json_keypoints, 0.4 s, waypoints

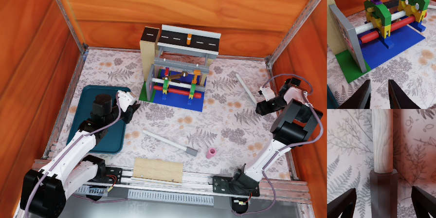R 392 -475 27, 22 9 -97, 42 -91 0, 63. L 285 160 170, 67 -61 -42, -67 -74 0, 22. Camera -135 19 940, 47 2 -88, 8 -100 2
{"right": {"points": [366.2, -486.7, 143.2, 375.2, -437.8, 26.5, 409.5, -512.9, 26.8]}, "left": {"points": [204.0, 233.2, 221.0, 270.8, 144.9, 170.3, 298.7, 175.7, 170.3]}}

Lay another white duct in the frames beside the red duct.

{"right": {"points": [366.2, -486.7, 143.2, 388.1, -466.2, 26.6, 396.5, -484.4, 26.7]}, "left": {"points": [204.1, 233.3, 221.0, 270.7, 144.7, 170.4, 298.8, 175.8, 170.4]}}
